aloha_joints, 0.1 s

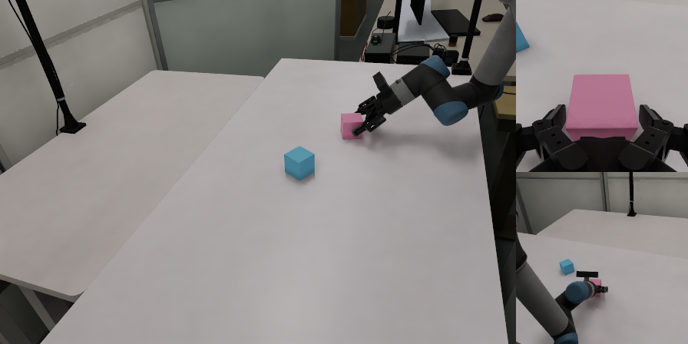R joints -221 -52 128 -196 -46 -50, 605 -119 32, 73 29 -62, 36 -93 -1, 85. Camera 371 958 647, 39 -71 -58, -90 -43 -8
[-3.856, -0.915, 2.226, -3.413, -0.799, -0.865, 1.00]

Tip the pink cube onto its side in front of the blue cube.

[-3.854, -0.911, 2.222, -3.416, -0.800, -0.863, 1.00]
